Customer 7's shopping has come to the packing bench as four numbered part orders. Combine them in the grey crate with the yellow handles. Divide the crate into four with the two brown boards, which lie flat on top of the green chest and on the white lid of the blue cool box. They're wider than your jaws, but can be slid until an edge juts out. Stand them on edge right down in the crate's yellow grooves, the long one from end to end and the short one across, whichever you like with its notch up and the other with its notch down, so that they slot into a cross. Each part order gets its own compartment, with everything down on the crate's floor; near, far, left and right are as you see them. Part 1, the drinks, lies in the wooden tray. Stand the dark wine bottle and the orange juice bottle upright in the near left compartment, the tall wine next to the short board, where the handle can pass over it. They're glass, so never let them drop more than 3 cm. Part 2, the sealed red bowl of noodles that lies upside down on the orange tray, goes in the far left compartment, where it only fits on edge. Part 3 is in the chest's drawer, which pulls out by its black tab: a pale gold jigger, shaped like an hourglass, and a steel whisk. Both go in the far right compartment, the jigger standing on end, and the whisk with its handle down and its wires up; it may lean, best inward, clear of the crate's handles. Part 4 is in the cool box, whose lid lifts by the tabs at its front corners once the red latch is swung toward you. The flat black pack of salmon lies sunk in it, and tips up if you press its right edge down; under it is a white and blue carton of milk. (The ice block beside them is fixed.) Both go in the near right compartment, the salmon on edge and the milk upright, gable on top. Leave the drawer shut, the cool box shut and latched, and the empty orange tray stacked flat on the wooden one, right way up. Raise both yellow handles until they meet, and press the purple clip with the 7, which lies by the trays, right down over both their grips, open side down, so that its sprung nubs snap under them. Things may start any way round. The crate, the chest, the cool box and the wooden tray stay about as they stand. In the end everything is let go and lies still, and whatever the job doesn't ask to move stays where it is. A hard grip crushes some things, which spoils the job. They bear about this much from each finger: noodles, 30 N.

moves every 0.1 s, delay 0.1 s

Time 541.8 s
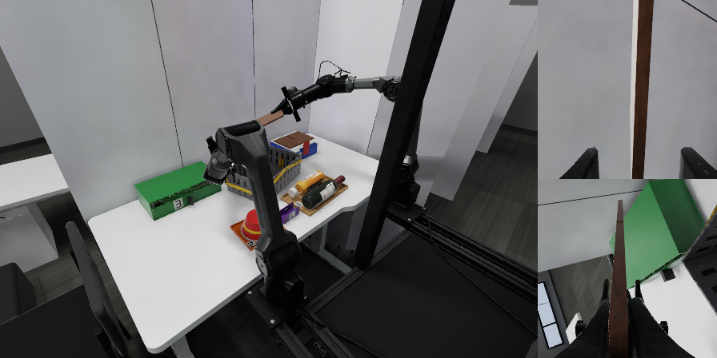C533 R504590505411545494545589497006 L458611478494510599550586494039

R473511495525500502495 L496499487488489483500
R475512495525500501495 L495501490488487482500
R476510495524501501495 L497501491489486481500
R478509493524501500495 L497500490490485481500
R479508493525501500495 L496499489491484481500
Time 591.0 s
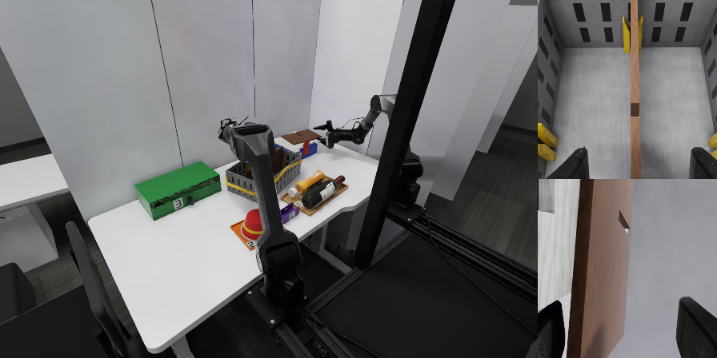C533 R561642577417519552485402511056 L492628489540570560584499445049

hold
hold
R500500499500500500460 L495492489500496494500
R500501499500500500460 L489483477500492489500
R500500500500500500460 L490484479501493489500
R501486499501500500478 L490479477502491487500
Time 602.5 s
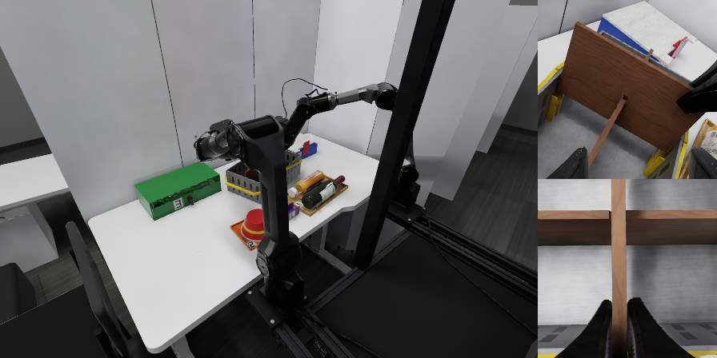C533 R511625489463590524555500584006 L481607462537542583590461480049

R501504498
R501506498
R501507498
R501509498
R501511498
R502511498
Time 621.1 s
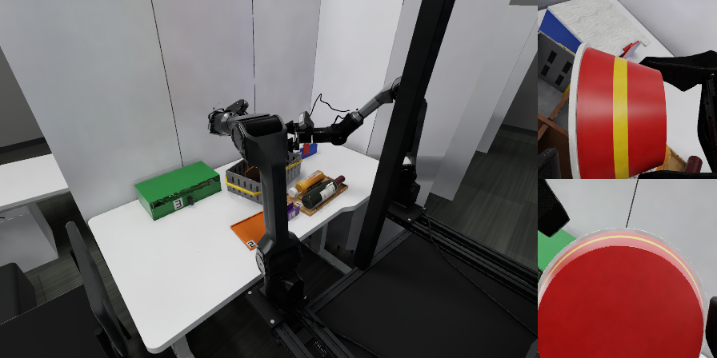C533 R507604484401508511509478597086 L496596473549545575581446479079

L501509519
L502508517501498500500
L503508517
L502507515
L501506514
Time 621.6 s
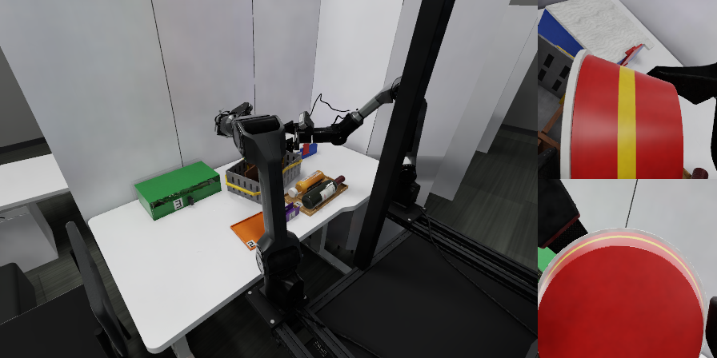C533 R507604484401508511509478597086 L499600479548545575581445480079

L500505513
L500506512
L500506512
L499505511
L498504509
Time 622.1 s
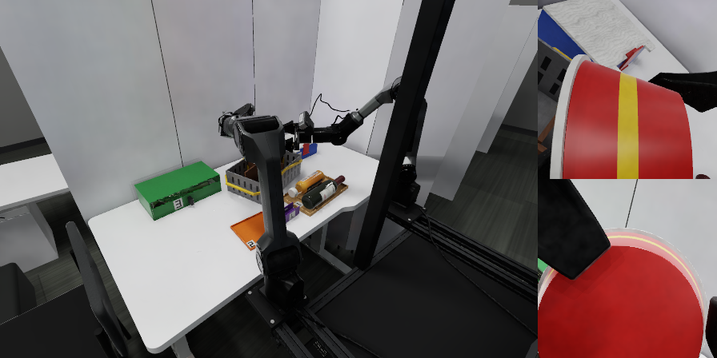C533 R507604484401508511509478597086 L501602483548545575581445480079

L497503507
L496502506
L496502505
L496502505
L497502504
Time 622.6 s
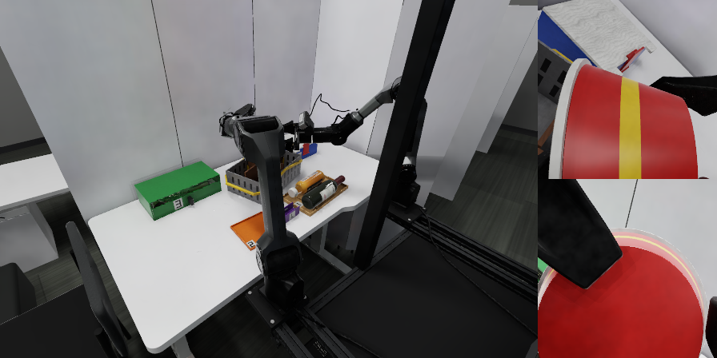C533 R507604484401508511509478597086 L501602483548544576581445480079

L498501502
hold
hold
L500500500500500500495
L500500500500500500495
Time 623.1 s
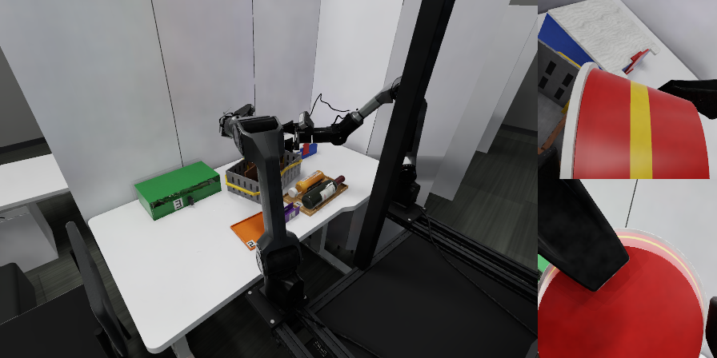C533 R507604484401508511509478597086 L500603484547545576582446481078

L500500500500500500494
L500500500500500500494
L500500500500500500494
L500500500500500500494
L500500500500500500494
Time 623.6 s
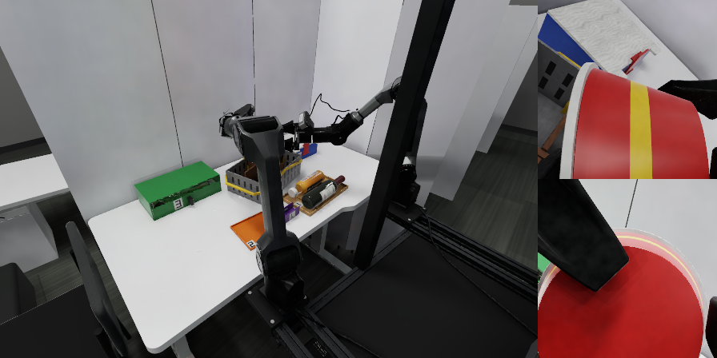C533 R507604484401508511509478597086 L500602484547545576582446481069

L500500500500500500494
L500500500500500500494
L500500500500500500494
L500500500500500500494
L499500500500500500495
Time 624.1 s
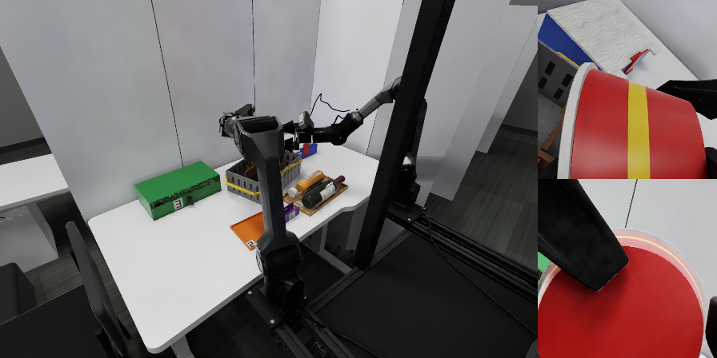C533 R507604485401508511509478597086 L500602484547545576582446481060

L499500500500500500495
L500500500500500500495
L500500500500500500507
hold
hold
hold
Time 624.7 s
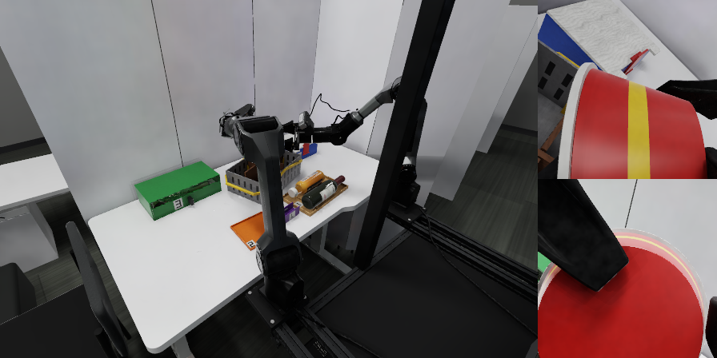C533 R507604485401508511509478597086 L500602484547545576582446481060

R500500500500500500514
R500500500500500500514
R501501500500500500509
R501504499 L500497500
R501504499 L500497500
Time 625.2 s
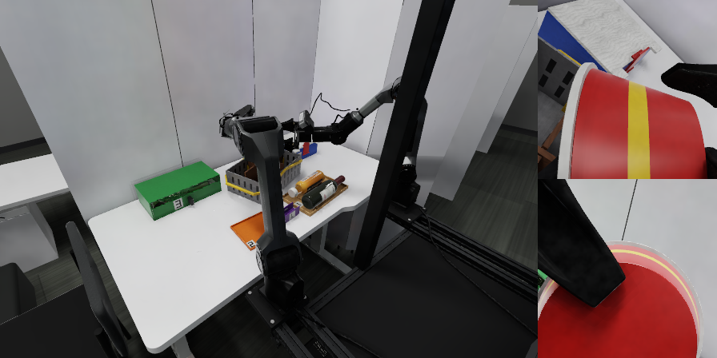C533 R507603485401507511509478597099 L500603484547545576582446481060

R501505499 L500497500
R501505500 L500497500
R501505500 L500498500
R516503498 L493495502503502504500
R530501497 L487493503506504509500
R538499497500500499500 L485492504507506511500
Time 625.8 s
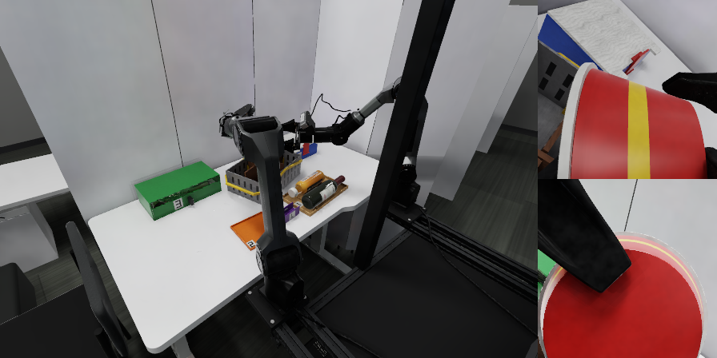C533 R510604484401508512510478597099 L500602485547544576583448479060

R539492502500504498500 L481496503507507513500
R539488507499507497500 L480499503507508515500
R533491509499508496500 L483500502506507513500
R533494513497511495500 L482504502505507514500
R536495516496513494500 L480507502505508515500
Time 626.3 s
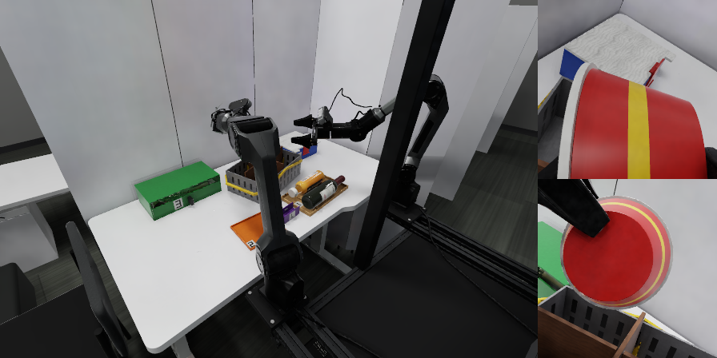C533 R525599486402509518516477596099 L492599487545544578589467468060

R531497515496512494500 L482508501504507513500
R534499514495512494500 L478514501503508513500
R538500512494513494500 L475519501502509515500
R533501510494511495500 L479518500502508513500
R535503508493511495500 L476524498501509514500
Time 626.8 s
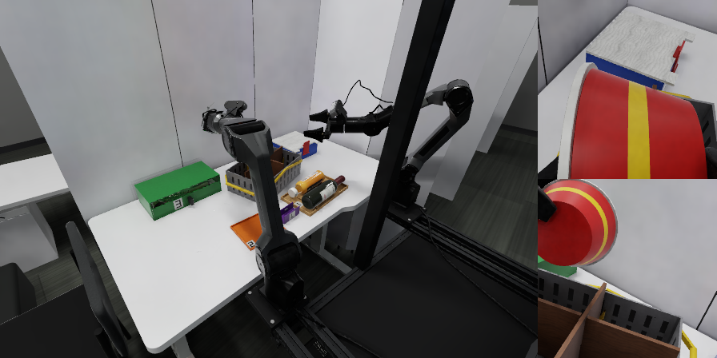C533 R539595491407515533530480593099 L483602489544548576589487457060

R538505507492512494500 L473529498501510514500
R534506505492510495500 L477526498500509512500
R536509502490510495500 L485518497499506507500
R539512499490510495500 L495509497499503503500
R532511498491508496500 L500503497
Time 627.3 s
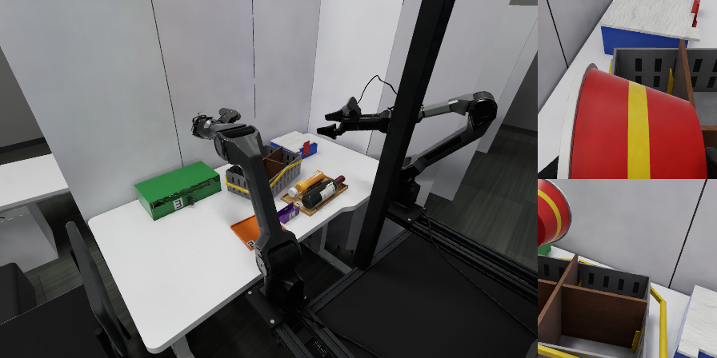C533 R553595493413522544542486590099 L475611489543553573586502448060

R531515496490508495500 L501502497
R530516494490507496500 L501502497
R529516493490507496500 L501502498
R520513496492505497500 L501502498
R516512495493504497500 L500502498
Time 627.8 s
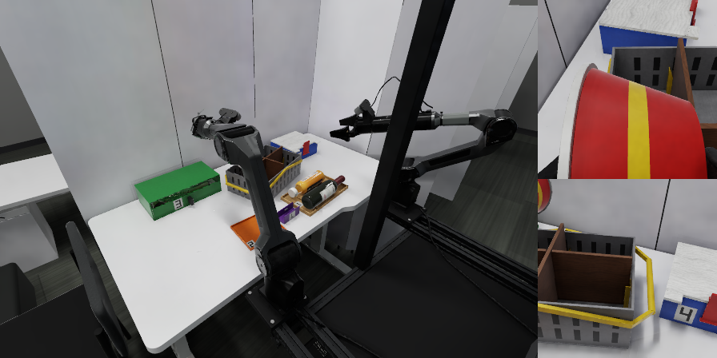C533 R565598490418529549550494586099 L475611489543554572585502448060

R514511495494503498500 L499502498
R514511494494503498500 L499502499
R512510494494502498500 L499502499
R511509495495502498500
R510509496495501498500
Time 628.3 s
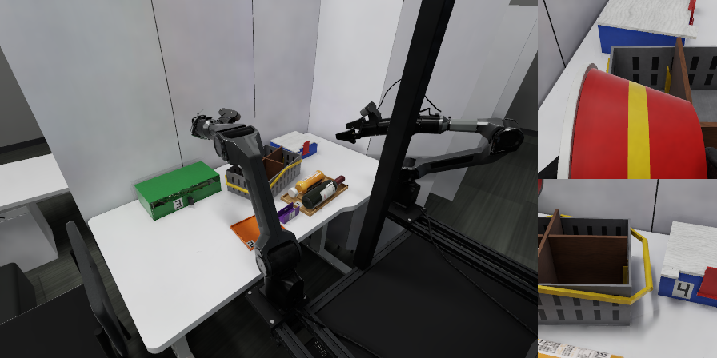C533 R571601488420533551553499585099 L475611488544554572585502447060

R509509495495501498500
R508508495496501498500
R508508496497501498500
R505506498498501498500
R503505499
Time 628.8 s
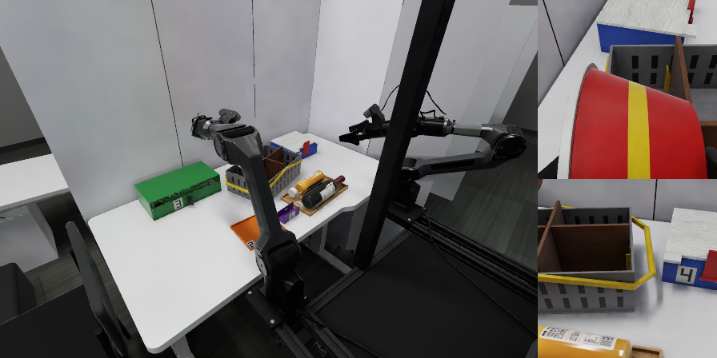C533 R573602487421535550554503584099 L475611488544554572585501447060

R502504500
R502504500
R502504500
R502503500
R502503500
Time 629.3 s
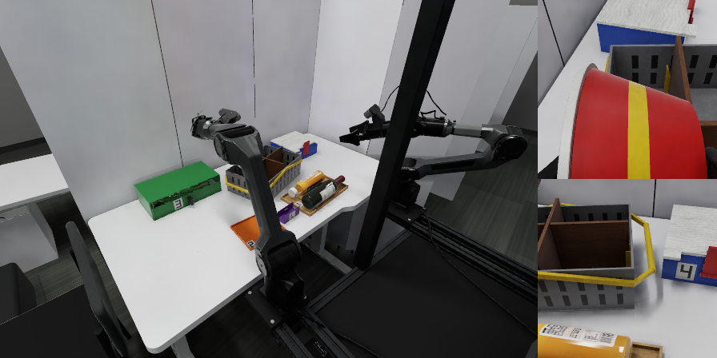C533 R574603486421536550555503584099 L475611488544554572585501447060

R501502500
hold
hold
hold
L500515502497500502500
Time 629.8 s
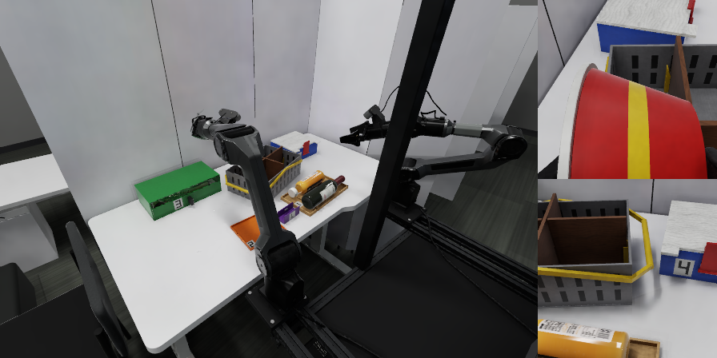C533 R574604487422537550555503584099 L475611488544554572585501447060

L501530504493500504500
L501529504494500504500
L502533505493499505500
L503532506493499506500
L503528505493499505500
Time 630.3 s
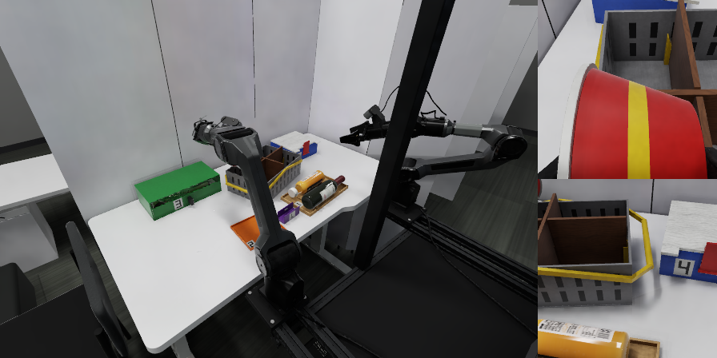C533 R574604487422537550555503584099 L475621488542561567584501446060

L503527505493499504500
L502523505495499504500
L501518506496499504500
L501514506497499504500
L501508506498499503500
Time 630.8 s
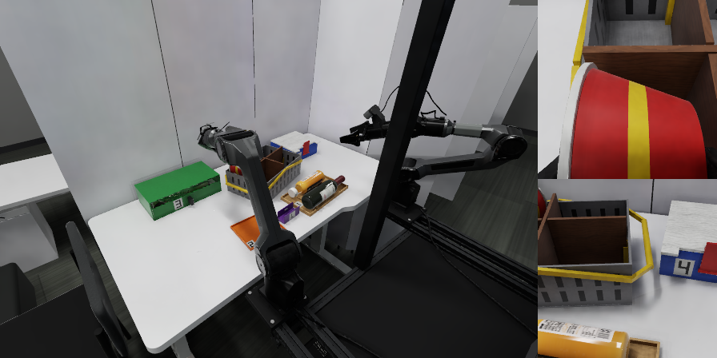C533 R574604487422537550555503584099 L475632488539569561584500446060

L501506506499499503500
L501504506
L501505507500499503500
L501506506499499503500
L501508506499499502500
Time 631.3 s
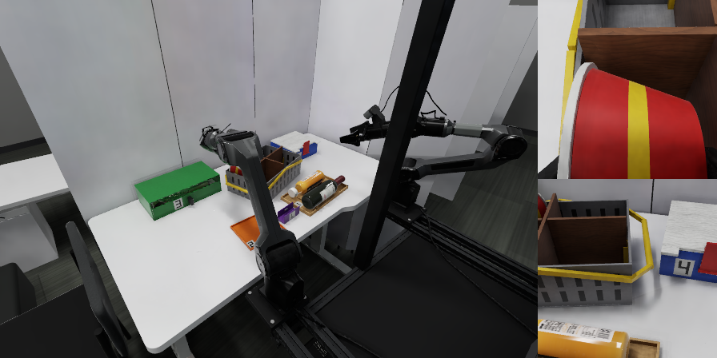C533 R574604487422537550555503584099 L475636488537572558584500446060

L501504506
L501500506
L501498506
L501497506
L501497506
L501497506
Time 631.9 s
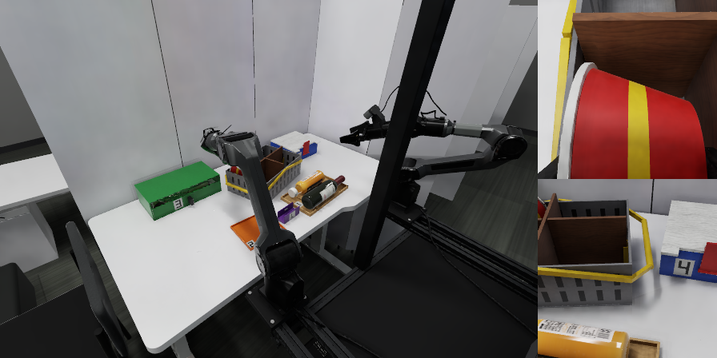C533 R574604487422537550555503584099 L475638488537573557584500446060

L501497505
L501498503
hold
hold
hold
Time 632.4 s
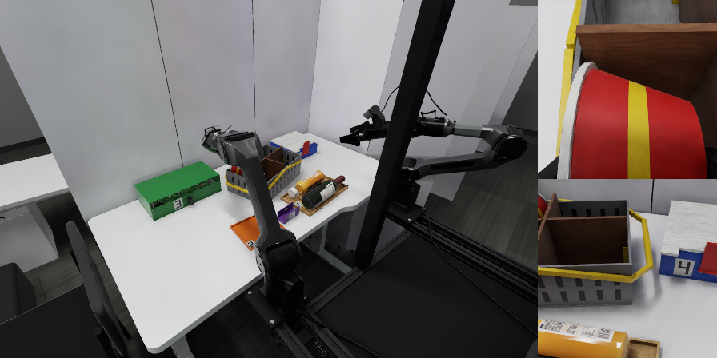C533 R574604487422537550555503584099 L476638489536573558584501446060

hold
L500500500500500501514
L500500500500500501507
hold
hold
hold
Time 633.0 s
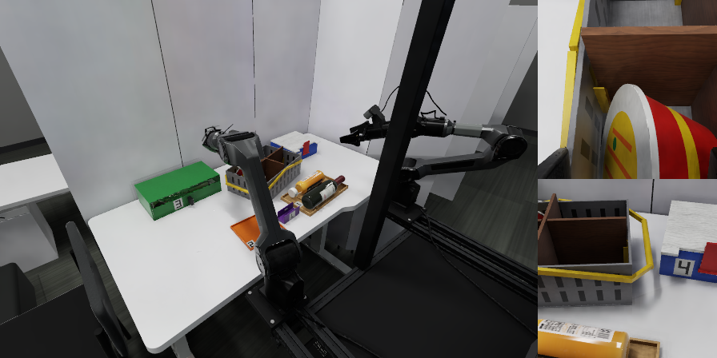C533 R574604487422537550555503584099 L476637490535573559585502447068

hold
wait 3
L492483487499499499500
L484466475
L475467473498491500500
L468478474496484502500
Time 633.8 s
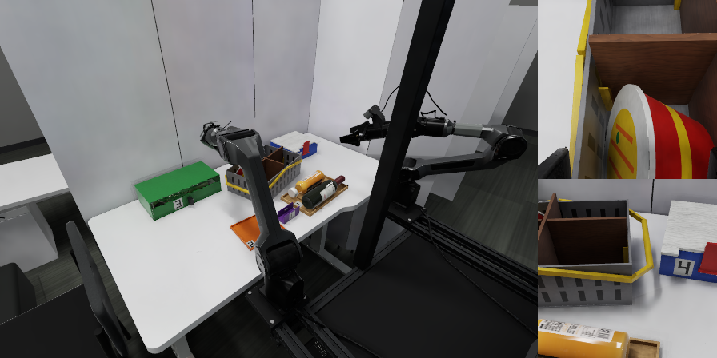C533 R574604487422537550555503584099 L473631487534573560585503448068

L467492478495478502500
L467500480496476503500
L466500481498475503500
L465499481499475504500
L465497480501476504500
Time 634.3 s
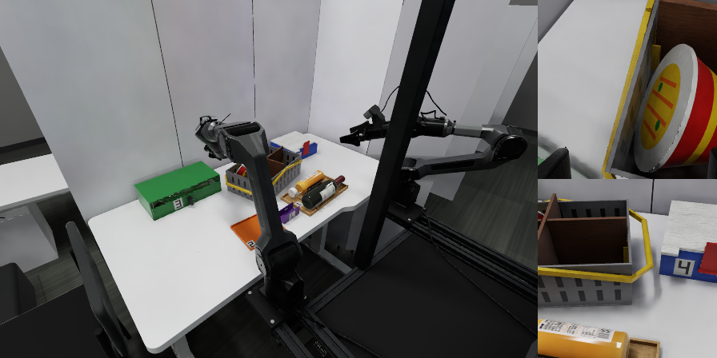C533 R574604487422537550555503584099 L463626478514577563596505473068

L465495479502476504500
L466495478503476504500
L466495477504476504500
L467498476504476503500
L467500475505476503500
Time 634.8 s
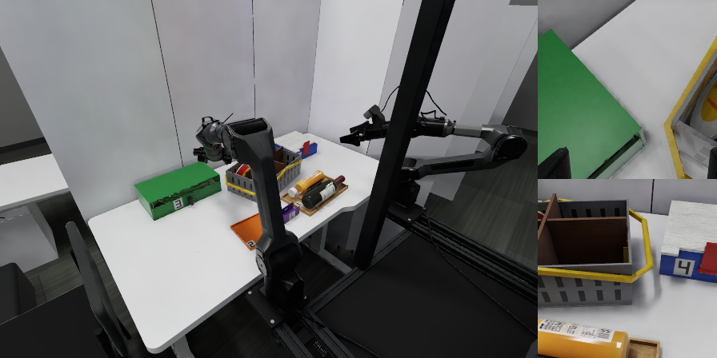C533 R574604487422537550555503584099 L451624470489575565599511505068

L468507473505475502500
L468513472506475502500
L471521470506476501500
L473525469506477501500
L480519477504484501500
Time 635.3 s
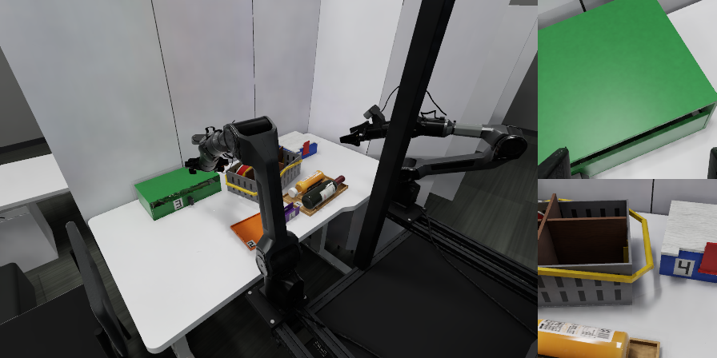C533 R574604487422537550555503584099 L441629459466571562592512537068

L483518479505485500500
L486519480506487500500
L487522479506486500500
L489517484505490500500
L492516485504492500500
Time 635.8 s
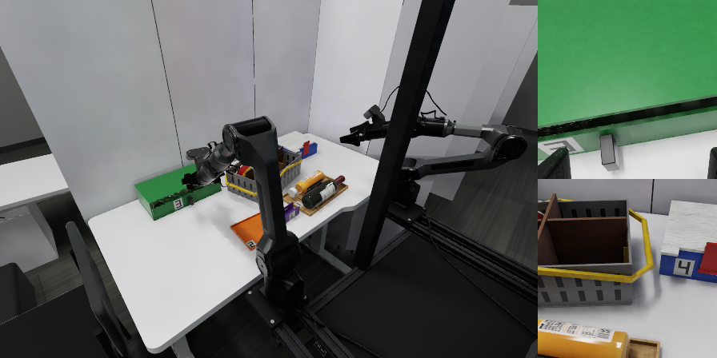C533 R574604487422537550555503584099 L437635451454566559583508555068

L495516486504493498500
L496517486504494498500
L496516488503495498500
L496514489503495499500
L497513490502496499500
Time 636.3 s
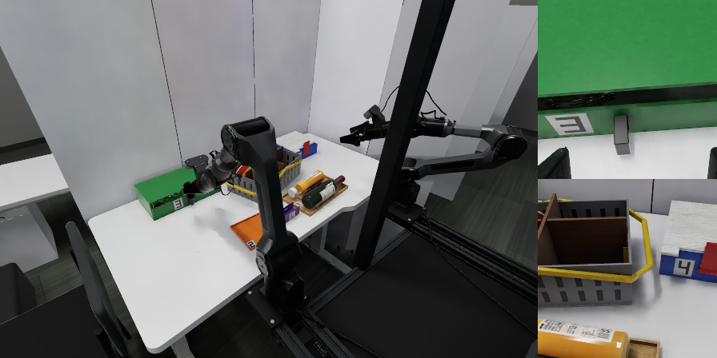C533 R574604487422537550555503584099 L437639447450563560578503562068

L497513490502496499500
L497513490502496499500
L497512491501496499500
L497509493
L496507495
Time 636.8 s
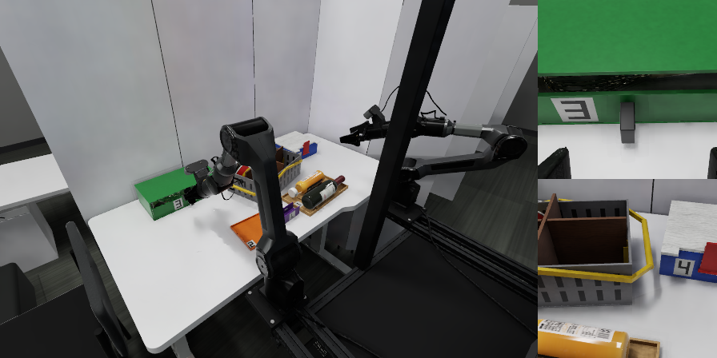C533 R574604487422537550555503584099 L437642445448561560576500565068

L497507495
L497507495
L496507495
L497506496
L498504497
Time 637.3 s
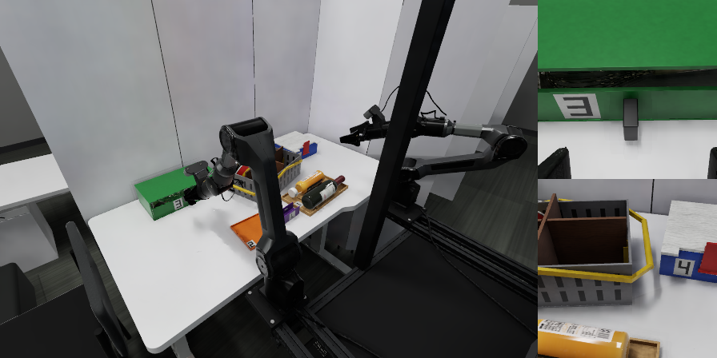C533 R574604487422537550555503584099 L436643444448562559575500566068

L499502499
hold
hold
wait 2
L493510508500500500467
L486521515500500500467
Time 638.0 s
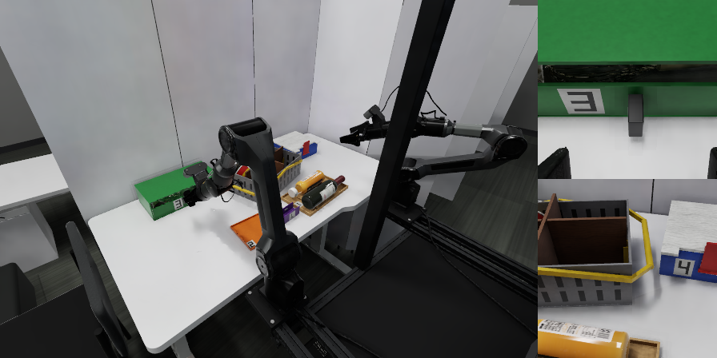C533 R574604487422537550555503584099 L436644444448562558575500567061

L483523519501500501480
L483518520
L485513519
L486510518
L490507514
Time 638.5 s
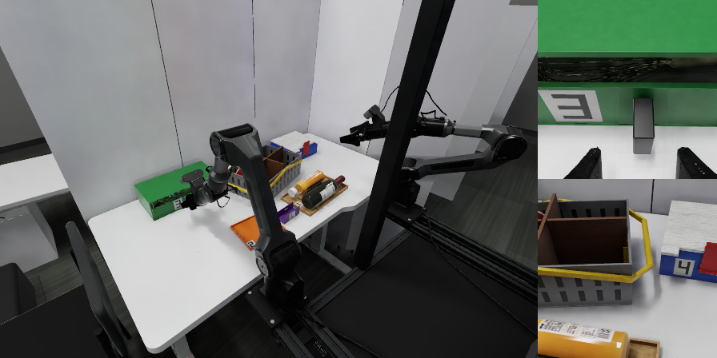C533 R574604487422537550555503584099 L430654449447563557574500568036

L492505512
L493503511
L493502511
L493501511
L493500510
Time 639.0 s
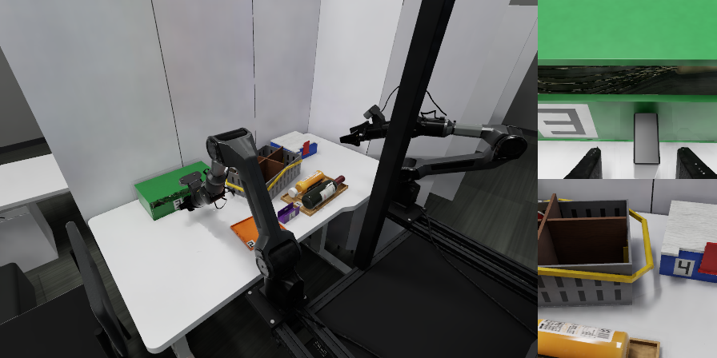C533 R574604487422537550555503584099 L427658452447563557574500568036

L494501510
L495501509
L497500507
L498498505
L499497504
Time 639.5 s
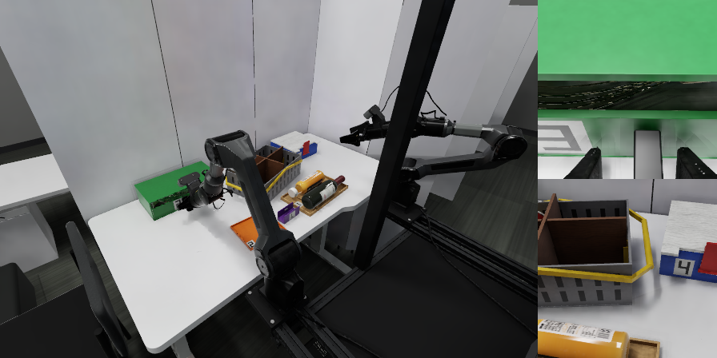C533 R574604487422537550555503584099 L425660454447562558574500568036

L499497504
L499497504
L499497504
L500497503
L500498502
L500498502
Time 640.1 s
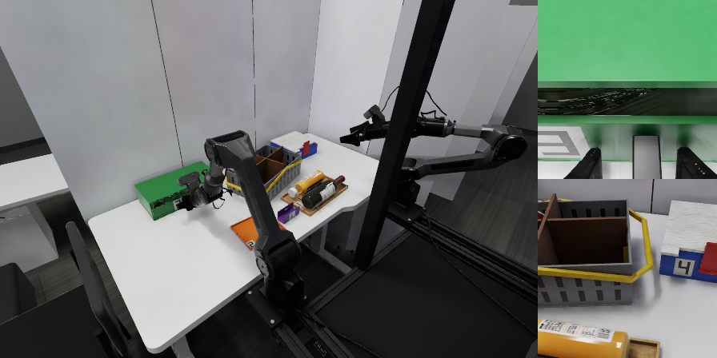C533 R574604487422537550555503584099 L425659455447562558574500567036

L500498502
L500498502
L500498501
L500498501
L500498501
L500498501
hold
L500498501
hold
L499499501501500500464
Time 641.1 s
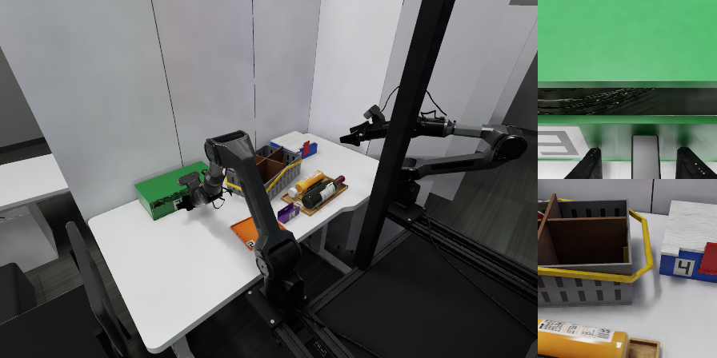C533 R574604487422537550555503584099 L425660455448562558574500567036

L499499500501500500464
L499499500501500500479
L499499500500500500489
L499499500500500500489
L499499499500500500489
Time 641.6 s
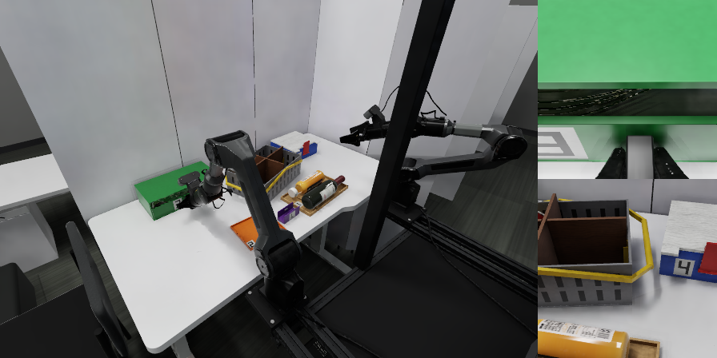C533 R574604487422537550555503584099 L426659455448562558575500566012

L502500496
L506500492
L515501483
L524501475
L528501470
L529501468
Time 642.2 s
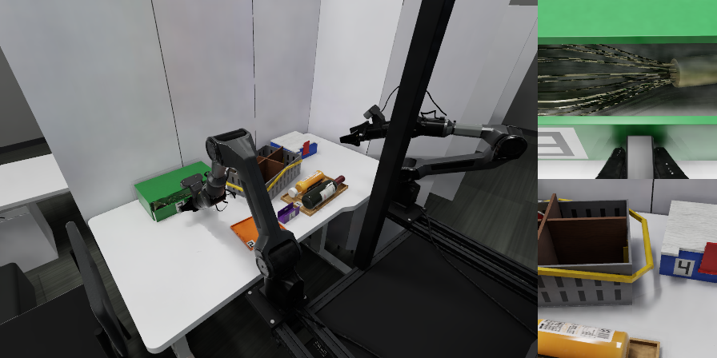C533 R574604487422537550555503584099 L430659450448562559575500566012

L529501467
L529501467
L521501476
L518501479
L517501481
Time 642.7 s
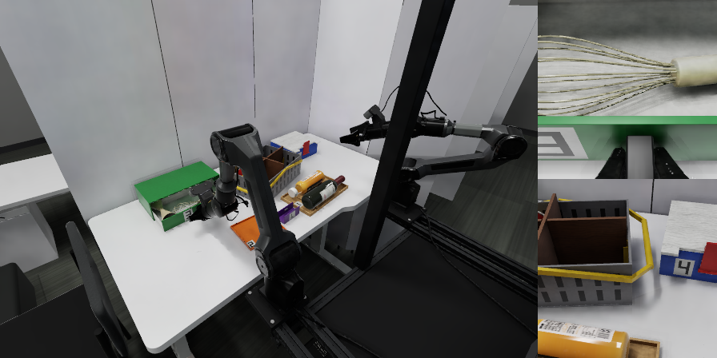C533 R574604487422537550555503584099 L440659439448562559575500566012

L517501480
L516500482
L514500485
L512500487
L510500488
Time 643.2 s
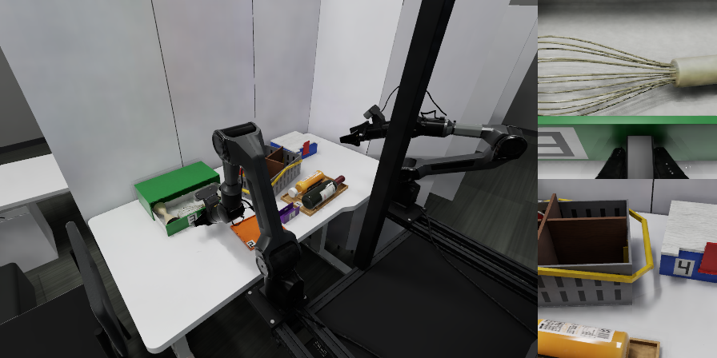C533 R574604487422537550555503584099 L445659433448562559575500566012

L510500489
L509500489
L509500490
L508500491
L506500493
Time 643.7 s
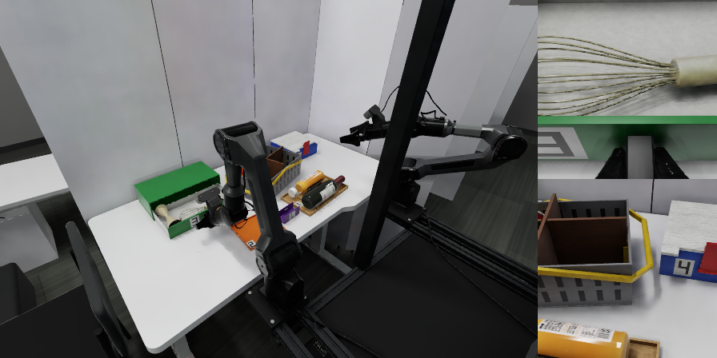C533 R574604487422537550555503584099 L447659431448562559575500566012

L505500495
L504500496
L504500496
L504500496
L503500497
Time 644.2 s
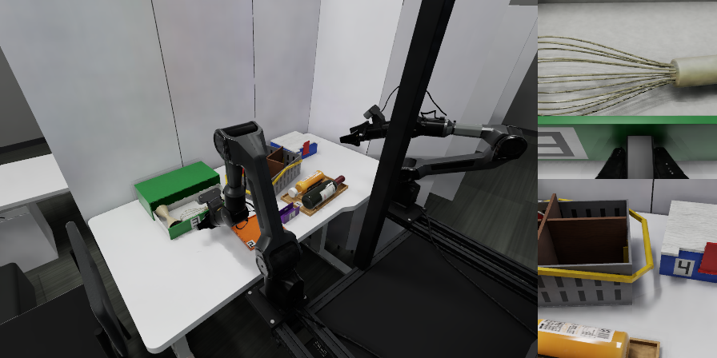C533 R574604487422537550555503584099 L448659430448562559575500566012

L502500498
hold
hold
L500500499499500500521
L500500500499500500521
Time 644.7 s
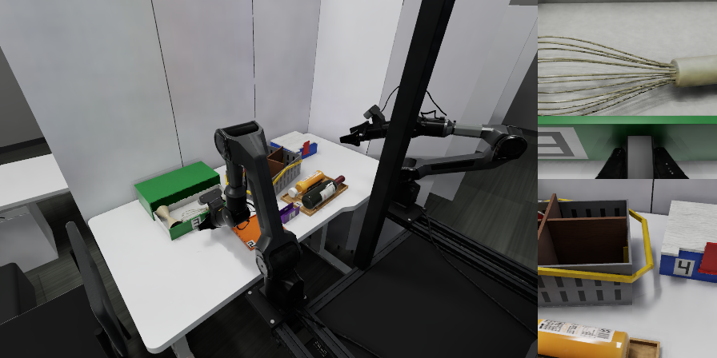C533 R574604487422537550555503584099 L449659429448562559575500566014

L500500500499500499516
L501503500
L501504499
L501504500
L501503500
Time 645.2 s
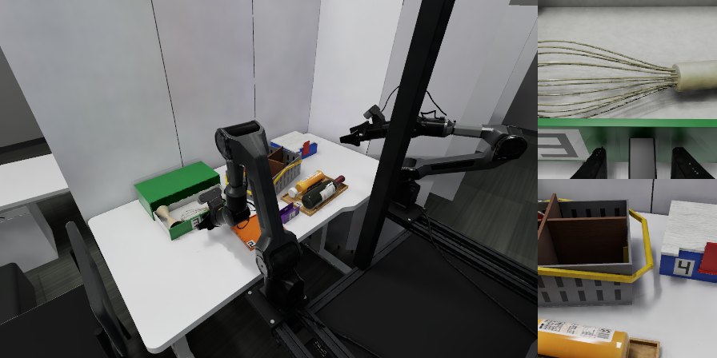C533 R574604487422537550555503584099 L449658429447561559574500567031

L504488495
L508474491
L507463498499502497500
L505461505496503493500
L503456510493503490500
